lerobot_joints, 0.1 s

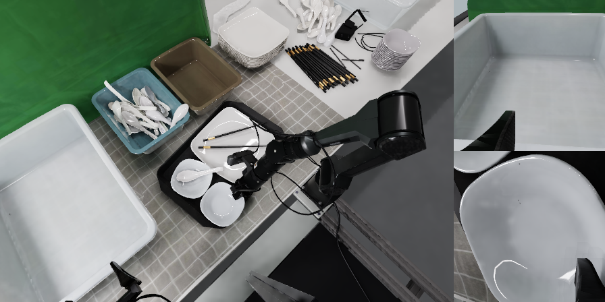R joints 35 81 -21 66 23 -13, 149 -94 38, 9 51 -86, -17 -84 -51, 22. L joints 1 1 -3 3 16 -1, 184 305 193, 98 3 -18, 3 -100 -2, 100. Camera 34 60 774, 31 -28 -91, -66 -75 0
{"right_j1.pos": 35.4, "right_j2.pos": 80.6, "right_j3.pos": -20.7, "right_j4.pos": 66.2, "right_j5.pos": 22.8, "right_j6.pos": -12.9, "right_grip.pos": 22, "left_j1.pos": 0.9, "left_j2.pos": 0.8, "left_j3.pos": -3.1, "left_j4.pos": 2.6, "left_j5.pos": 15.9, "left_j6.pos": -1.4, "left_grip.pos": 100}

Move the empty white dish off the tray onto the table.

{"right_j1.pos": 35.5, "right_j2.pos": 80.8, "right_j3.pos": -20.0, "right_j4.pos": 66.3, "right_j5.pos": 21.9, "right_j6.pos": -13.3, "right_grip.pos": 14, "left_j1.pos": 0.9, "left_j2.pos": 0.8, "left_j3.pos": -3.1, "left_j4.pos": 2.6, "left_j5.pos": 15.9, "left_j6.pos": -1.4, "left_grip.pos": 100}
